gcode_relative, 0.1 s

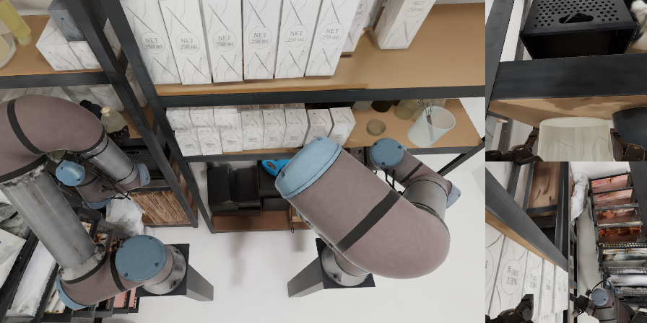R 307 -159 84, 23 90 -38, -97 24 0, 87. L 516 513 43, 90 -9 -43, 10 99 0, 78. Camera -147 26 876, 50 0 -86, -4 -100 -2

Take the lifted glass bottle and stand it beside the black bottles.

T1 G91 G1 X0.0 Y0.0 Z0.0 A0.0 B0.0 C0.0 S87.6
T2 G91 G1 X1.3 Y-0.5 Z-3.8 A0.0 B0.1 C0.2 S60.2
